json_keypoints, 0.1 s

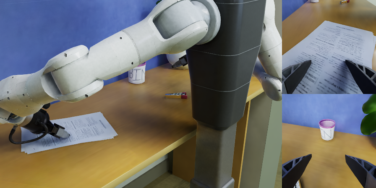R 356 -292 115, 78 25 -57, 29 -96 -2, 80. L 389 340 12, 4 -74 -67, -100 -5 -1, 80. Camera -519 888 572, 63 -67 -38, -73 -68 0
{"right": {"points": [262.0, -321.3, 182.9, 341.8, -244.1, 115.5, 370.5, -339.5, 113.9]}, "left": {"points": [383.7, 429.4, 92.2, 339.1, 337.5, 12.0, 438.6, 342.6, 12.6]}}

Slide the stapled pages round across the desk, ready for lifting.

{"left": {"points": [358.8, 460.0, 91.9, 325.0, 364.7, 10.3, 423.1, 381.9, 10.4]}}
